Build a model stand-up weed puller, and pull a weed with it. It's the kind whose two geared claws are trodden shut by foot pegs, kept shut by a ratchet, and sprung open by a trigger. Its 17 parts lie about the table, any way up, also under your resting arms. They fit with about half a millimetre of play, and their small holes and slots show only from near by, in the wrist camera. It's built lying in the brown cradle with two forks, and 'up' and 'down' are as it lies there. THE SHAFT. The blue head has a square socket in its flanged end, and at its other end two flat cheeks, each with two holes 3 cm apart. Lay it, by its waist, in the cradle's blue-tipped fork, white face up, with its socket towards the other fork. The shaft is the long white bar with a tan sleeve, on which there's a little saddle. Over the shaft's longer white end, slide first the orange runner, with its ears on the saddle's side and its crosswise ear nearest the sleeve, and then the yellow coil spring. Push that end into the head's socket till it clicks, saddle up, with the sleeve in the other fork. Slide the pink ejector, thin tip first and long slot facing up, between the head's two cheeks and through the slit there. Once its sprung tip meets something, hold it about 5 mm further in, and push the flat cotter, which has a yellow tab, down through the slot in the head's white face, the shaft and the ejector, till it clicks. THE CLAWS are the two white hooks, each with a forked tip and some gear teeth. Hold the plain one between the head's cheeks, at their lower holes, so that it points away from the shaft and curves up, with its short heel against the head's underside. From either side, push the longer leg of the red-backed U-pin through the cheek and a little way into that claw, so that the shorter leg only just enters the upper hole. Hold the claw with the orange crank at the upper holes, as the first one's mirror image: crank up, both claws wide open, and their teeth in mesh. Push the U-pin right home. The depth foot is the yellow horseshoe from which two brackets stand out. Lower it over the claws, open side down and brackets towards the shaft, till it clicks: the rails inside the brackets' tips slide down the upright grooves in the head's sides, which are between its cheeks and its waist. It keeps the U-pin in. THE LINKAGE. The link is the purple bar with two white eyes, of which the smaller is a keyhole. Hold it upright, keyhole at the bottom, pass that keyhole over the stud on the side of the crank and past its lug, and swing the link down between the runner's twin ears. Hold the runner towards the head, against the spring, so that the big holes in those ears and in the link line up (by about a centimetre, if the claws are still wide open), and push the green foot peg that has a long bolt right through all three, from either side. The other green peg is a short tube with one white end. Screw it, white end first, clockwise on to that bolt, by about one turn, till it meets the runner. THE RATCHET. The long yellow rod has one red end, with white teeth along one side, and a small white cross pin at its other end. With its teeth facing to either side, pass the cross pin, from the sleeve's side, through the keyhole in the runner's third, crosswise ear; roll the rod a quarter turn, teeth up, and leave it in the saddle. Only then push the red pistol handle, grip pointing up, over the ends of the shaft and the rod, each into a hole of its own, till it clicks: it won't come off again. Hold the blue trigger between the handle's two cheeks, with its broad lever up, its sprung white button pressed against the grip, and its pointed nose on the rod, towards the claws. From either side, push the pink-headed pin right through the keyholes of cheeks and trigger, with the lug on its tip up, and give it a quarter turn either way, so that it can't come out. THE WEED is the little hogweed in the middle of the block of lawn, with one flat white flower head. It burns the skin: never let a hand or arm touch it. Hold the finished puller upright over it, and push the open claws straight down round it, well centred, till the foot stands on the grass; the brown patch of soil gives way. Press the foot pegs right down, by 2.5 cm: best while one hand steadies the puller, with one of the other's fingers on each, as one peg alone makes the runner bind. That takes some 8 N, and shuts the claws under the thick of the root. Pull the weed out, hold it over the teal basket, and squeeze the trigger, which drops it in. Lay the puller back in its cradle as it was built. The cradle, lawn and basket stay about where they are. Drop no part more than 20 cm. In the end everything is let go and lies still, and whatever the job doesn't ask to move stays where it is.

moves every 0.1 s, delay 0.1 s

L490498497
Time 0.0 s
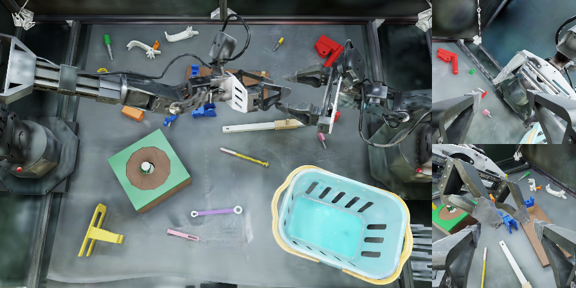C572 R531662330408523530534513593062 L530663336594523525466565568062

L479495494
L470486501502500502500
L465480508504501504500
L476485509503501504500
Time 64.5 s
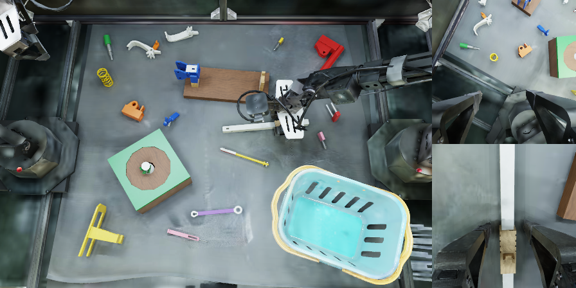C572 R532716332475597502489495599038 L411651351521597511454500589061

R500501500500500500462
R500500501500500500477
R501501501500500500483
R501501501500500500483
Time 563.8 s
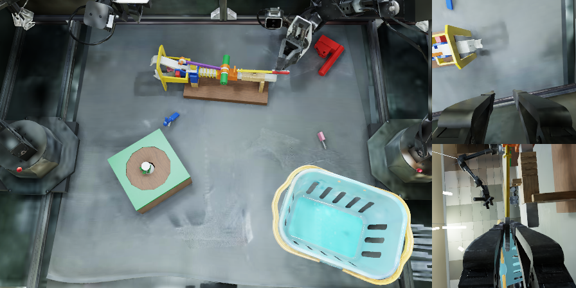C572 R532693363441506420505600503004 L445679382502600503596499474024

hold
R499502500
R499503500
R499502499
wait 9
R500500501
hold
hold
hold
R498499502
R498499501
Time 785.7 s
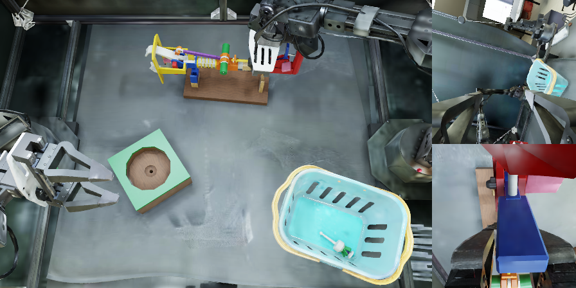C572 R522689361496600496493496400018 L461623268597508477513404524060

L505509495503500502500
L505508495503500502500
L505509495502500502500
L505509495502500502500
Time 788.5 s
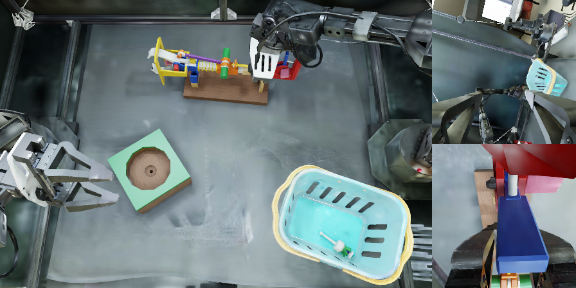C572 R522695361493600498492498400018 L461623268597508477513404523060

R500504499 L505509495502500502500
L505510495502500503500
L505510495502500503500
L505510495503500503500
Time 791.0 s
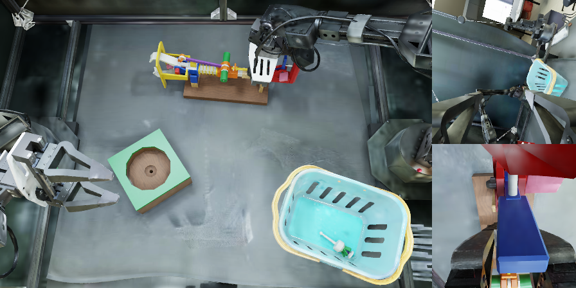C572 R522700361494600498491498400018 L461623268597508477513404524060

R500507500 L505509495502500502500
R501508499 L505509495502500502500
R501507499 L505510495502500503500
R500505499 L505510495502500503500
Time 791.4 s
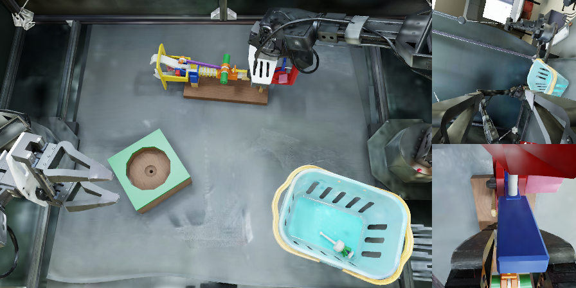C572 R522702361494600498491497400018 L461622268597507477513404523060

R500503499 L505510495502500503500
R500500500 L505509495503500502500
L505509495503500502500
L505509495503500502500
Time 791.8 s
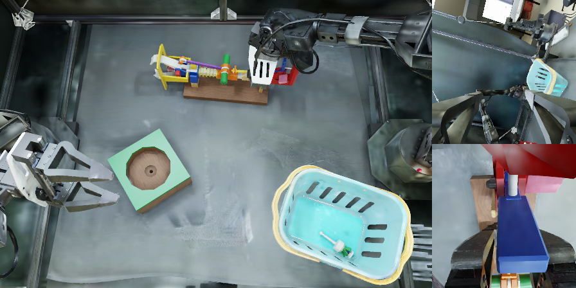C572 R522702361494600498491497400018 L461623268597507477513404524060

L505510495502500503500
L505510495502500503500
L504508496
L504507496
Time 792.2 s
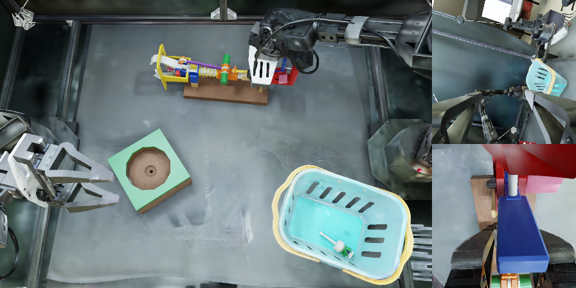C572 R522702361494600498491497400019 L462623268597508477514404523060

L504507496
L504507496
L504506496
R500500500500500500527 L504506497
R500499500500500500527 L504506496
R500498500500500500521 L504506496
R500497500 L504505497
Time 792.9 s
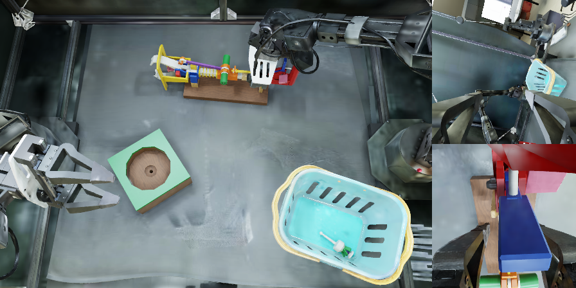C572 R522702361494600498491497400042 L462623268597508477514404523060

R500486500 L504505497
R501474500 L504506497
R503466501 L504506497
R506462501 L504506497
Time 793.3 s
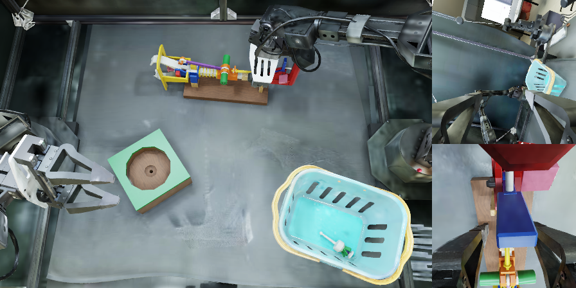C572 R523699360496600497491497400044 L462623267597508477514404523060

R513466500 L504505497
R520471501 L504505497
R526480501 L504505497
R527489500 L504505497
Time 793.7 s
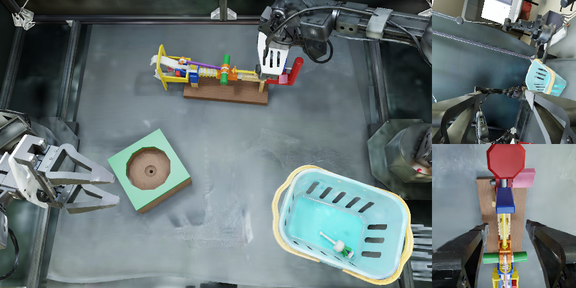C572 R528689360494600498491497400044 L462623267597508477514404523060

R519494500 L504505497
R517497499 L504505497
R516499499 L504505497
R516500499 L503503498
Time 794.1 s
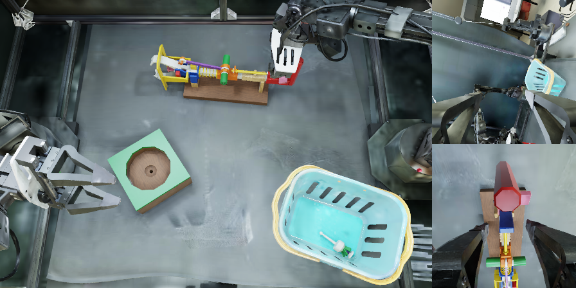C572 R534687359494600498491497400044 L462624267597509477515404522060

R511499500 L502502499
R510499501
R510500501
R511500501
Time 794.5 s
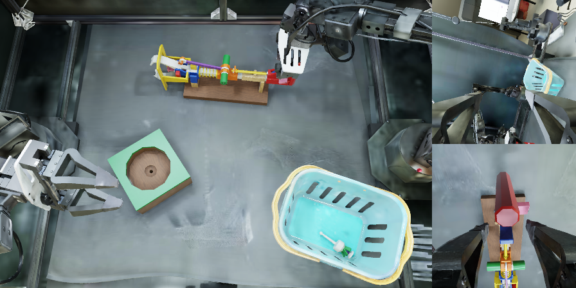C572 R537687359494600498491497400044 L462625266597510477515404522060

R511500500
R511500500
R508500500
R506500501 L500498501
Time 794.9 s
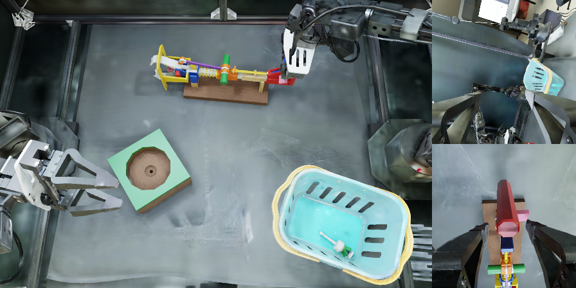C572 R540687359494600498491497400044 L462625266597510477515404522060

R504500501
R503500501
R503500501
R503500501
R503500501
R503500501
R503500500
R502499500
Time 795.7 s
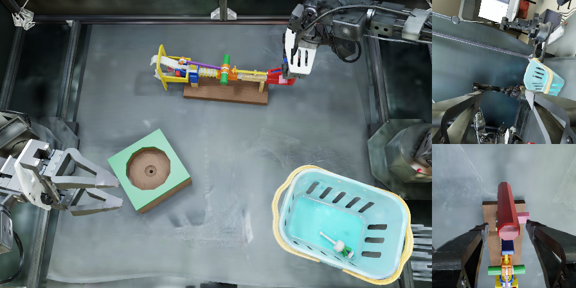C572 R541687359494600498491497400044 L463625267597510477515404522060

hold
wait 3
R501502500
R501504500
R501504501
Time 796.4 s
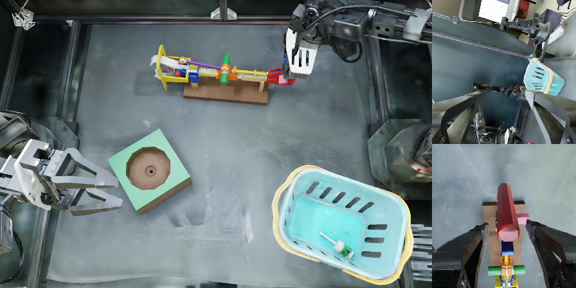C572 R541687359494600498491497400044 L463625267597510477515404521060

R500505501
R500506500
R500506500
R500507500
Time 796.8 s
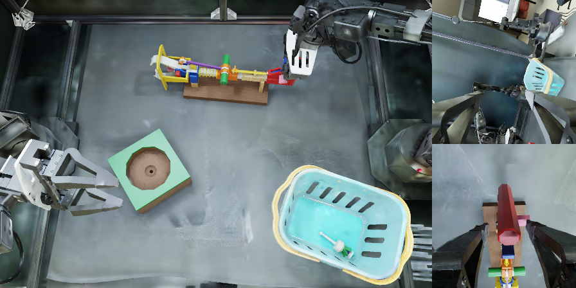C572 R541688359494600498491498400044 L463625267597510477515404521060

R500508500
R500506500
R500505500
R500505500
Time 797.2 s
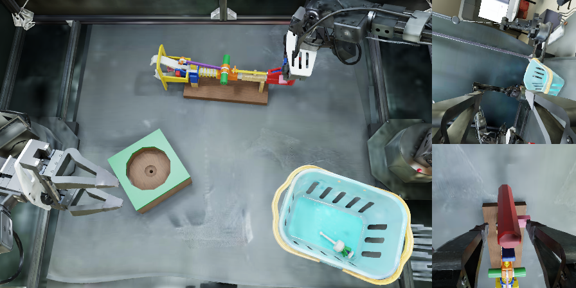C572 R541689359493600499491498400044 L463625267597510477515404521060

R500505500
R500505500
R500504500
R500502500
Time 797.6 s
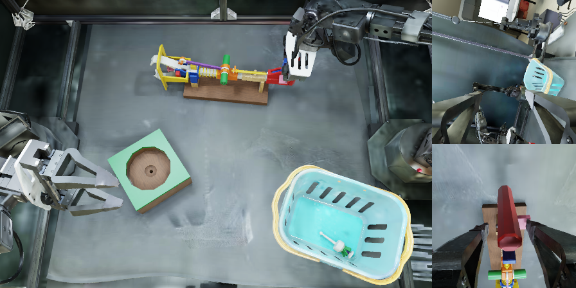C572 R541690359494600498491498400044 L463625267597510477515404522060

hold
hold
hold
hold
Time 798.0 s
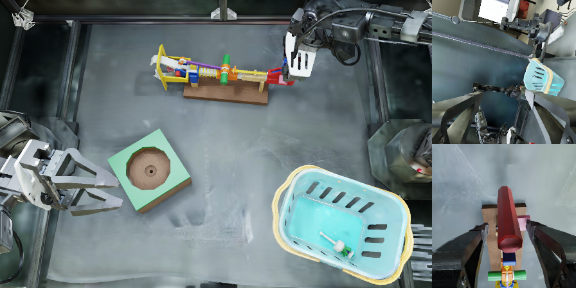C572 R541690359494600498491497400044 L463625267597510477515404522060

hold
hold
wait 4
R500490500500500500517
R500481500500500500517
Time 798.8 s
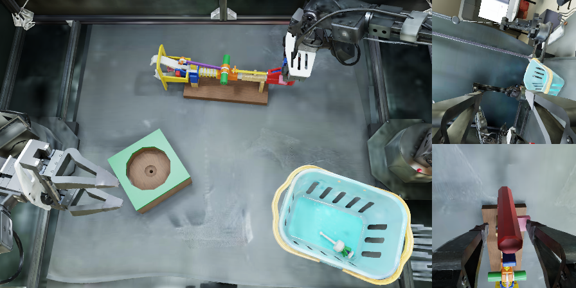C572 R541690359494600498491497400047 L463625267597510477515404522060

R499467501501500501509
R497455502
R499449501
R502447500
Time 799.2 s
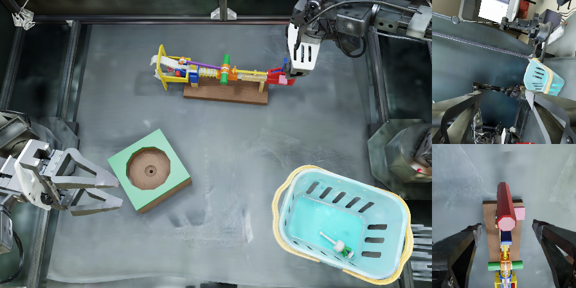C572 R542681358496600497491497400060 L463625267597510477515404522060

R511450496
R520455492
R526460490
R528464489
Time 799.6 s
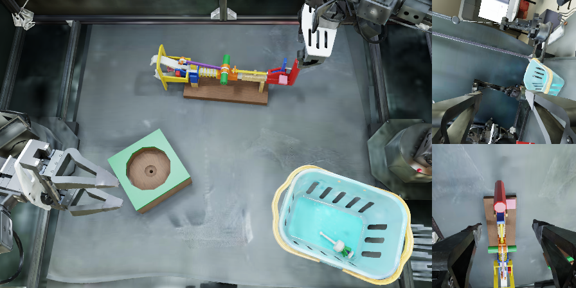C572 R547666356495600497491497400060 L463625267597510477515404522060

R518477494
R509490497
R503497499
R502498499
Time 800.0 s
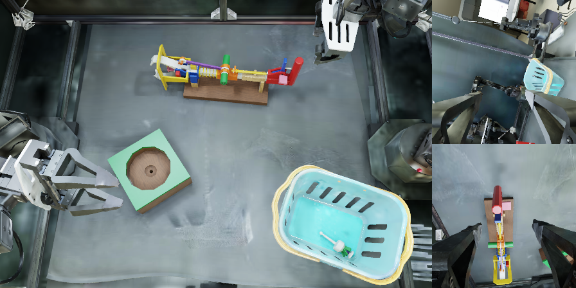C572 R552659354494600498491498400060 L463625267597510477515404522060

R502498500
R502499500
R502498499
R501498500
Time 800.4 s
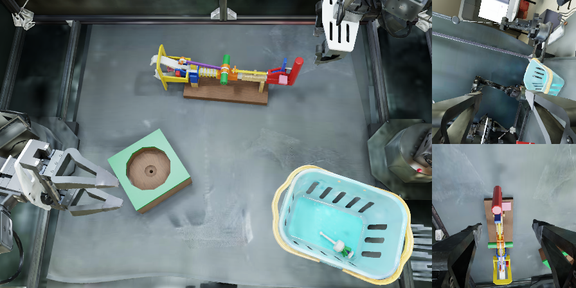C572 R552659354494600498491498400060 L463625267597510477515404522060

hold
hold
hold
hold
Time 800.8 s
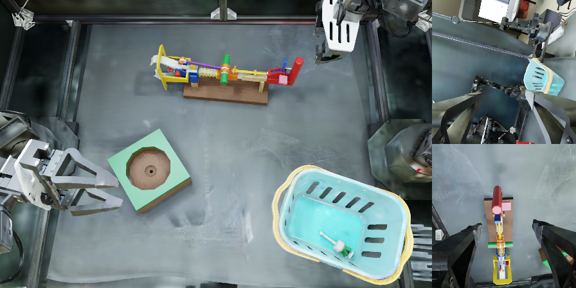C572 R552659354494600498491498400060 L463625267597510477515404522060

hold
hold
hold
hold
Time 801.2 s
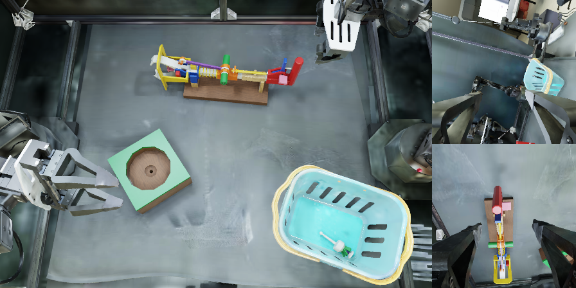C572 R552659354494600499491498400060 L463625267597510477515404522060

hold
hold
hold
hold
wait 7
done
